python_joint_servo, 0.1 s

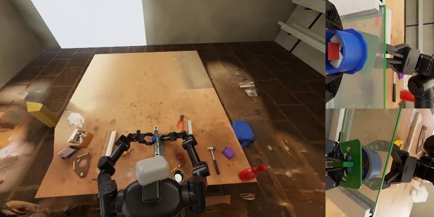R joints -29 -23 21 -72 4 -11 73, 518 -59 115, 14 87 -48, 95 2 31, 8. L joints -48 30 -61 -58 36 -9 -60, 518 5 106, 3 -94 -34, -100 -2 -2, 70. Camera -49 -51 1307, 63 -3 -78, -6 -100 -1
right.servo_j([-0.513, -0.400, 0.364, -1.263, 0.065, -0.187, 1.267])
right.gripper.move(0.008)
left.servo_j([-0.845, 0.525, -1.066, -1.010, 0.631, -0.158, -1.049])
left.gripper.move(0.070)

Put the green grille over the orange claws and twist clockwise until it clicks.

right.servo_j([-0.510, -0.394, 0.367, -1.274, 0.072, -0.177, 1.261])
right.gripper.move(0.000)
left.gripper.move(0.058)
